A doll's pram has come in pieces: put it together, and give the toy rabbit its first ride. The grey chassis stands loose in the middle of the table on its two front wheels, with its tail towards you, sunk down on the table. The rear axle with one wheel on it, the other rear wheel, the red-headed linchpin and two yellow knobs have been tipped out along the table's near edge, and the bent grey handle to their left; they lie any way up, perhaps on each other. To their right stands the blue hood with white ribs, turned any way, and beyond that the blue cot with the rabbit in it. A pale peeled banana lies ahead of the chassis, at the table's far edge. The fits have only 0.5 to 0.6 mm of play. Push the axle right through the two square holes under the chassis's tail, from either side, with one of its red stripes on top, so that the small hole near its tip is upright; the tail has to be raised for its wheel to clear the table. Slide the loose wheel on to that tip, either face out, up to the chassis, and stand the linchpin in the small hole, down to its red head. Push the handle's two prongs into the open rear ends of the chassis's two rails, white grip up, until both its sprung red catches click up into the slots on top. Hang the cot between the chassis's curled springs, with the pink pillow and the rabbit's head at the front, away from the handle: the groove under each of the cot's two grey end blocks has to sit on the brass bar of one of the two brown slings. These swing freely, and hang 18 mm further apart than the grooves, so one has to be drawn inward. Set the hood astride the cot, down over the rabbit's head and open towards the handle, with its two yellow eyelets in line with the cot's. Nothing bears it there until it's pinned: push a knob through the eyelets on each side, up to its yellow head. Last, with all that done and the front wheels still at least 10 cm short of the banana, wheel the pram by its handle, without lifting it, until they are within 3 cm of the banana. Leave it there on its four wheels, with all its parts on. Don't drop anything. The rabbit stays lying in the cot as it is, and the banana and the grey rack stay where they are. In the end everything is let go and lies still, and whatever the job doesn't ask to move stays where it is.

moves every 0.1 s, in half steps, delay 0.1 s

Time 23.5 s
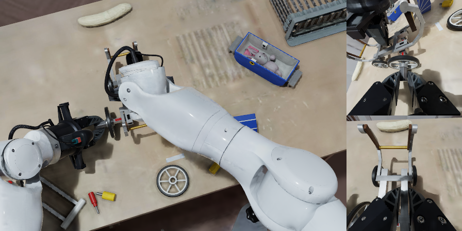C569 R483735359488589543597500526014e550664282 L460739337553568551523546414015e440687226

L517500505
L517500505
L514500504
L512500503
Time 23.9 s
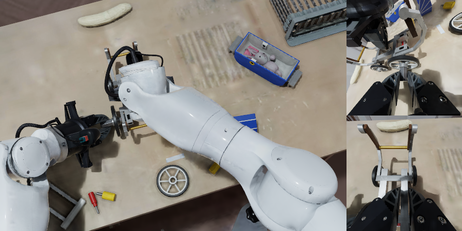C569 R483735359488589543597500526014e550664282 L464739338553568551523546414015e441687226

L514498504
L510498503
L504500501
hold
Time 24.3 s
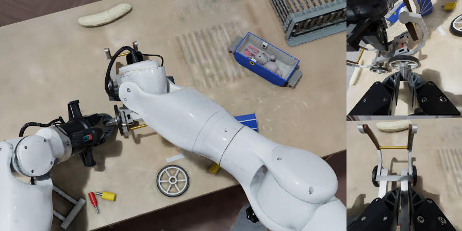C569 R483735359488589543597500526014e550664282 L465739339553568551523546414015e442688227

hold
R498500499500500500514
R498500499500500500512
R498500499500500500508
R502504499
R502504499
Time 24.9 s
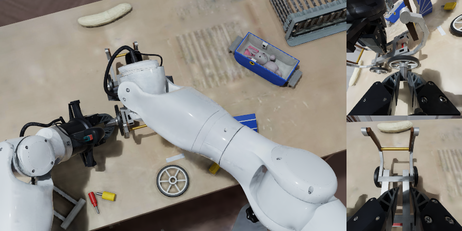C569 R483735359488589543597500526024e550664282 L466739339553568551523546414015e442688227

R502504499
R505480489
R508456477
R506432477503500503500
R508422479509500505500
R508410479515498506500
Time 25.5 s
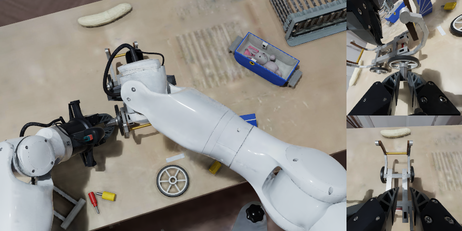C569 R484724355488588545597500525024e556665283 L466739339553568551523546414015e442688227

R510404478517498505500
R518416455523498506540e569502504
R524432434527496509540e583508498
R528476425523496506540
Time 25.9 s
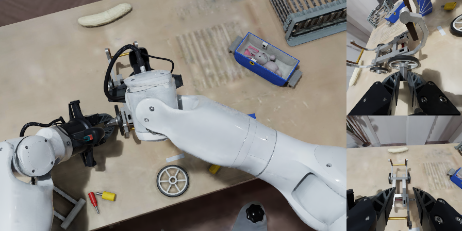C569 R487705348484580558597501525048e568667283 L466739339553568551523546414015e442688227

R525502428519498505532
R525518430516496502519
R524526434514496502507e549514480
R524536434512498503500e544512481
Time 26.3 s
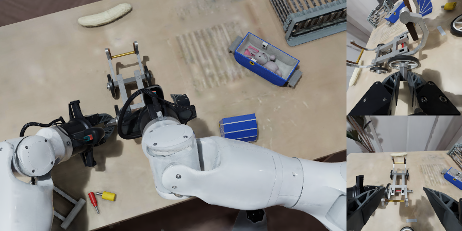C569 R492704335480569569596501527088e580672279 L466739339553568551523546414015e442688227

R523538438512498501500
R521544437510498501500
R521550437508498502500
R522550440506498502500
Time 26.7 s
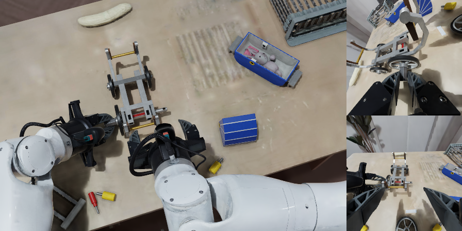C569 R496711323478562576596501527088e587675274 L466739339553568551523546414015e442688227

R519554443506498500500
R518558447506498500500
R518560447504498501500
R518560449504500501500e518530455
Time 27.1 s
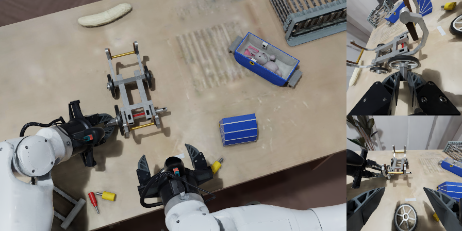C569 R499720313476556579596501528088e592680268 L466739339553568551523546414015e442688227

R518560449504500499500e515534452
R518562449502500499500
R509540465
R507532473
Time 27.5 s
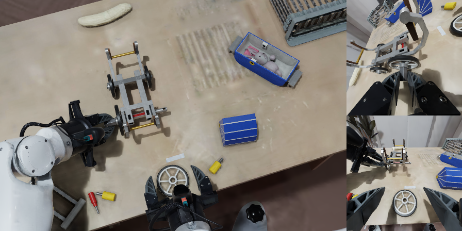C569 R502730304476553582596500528088e595685261 L466739339553568551523546414015e442688227

R508526477502500501500e509518465
R509530475502498501500e511520459
R508528477
R509522484500500500500
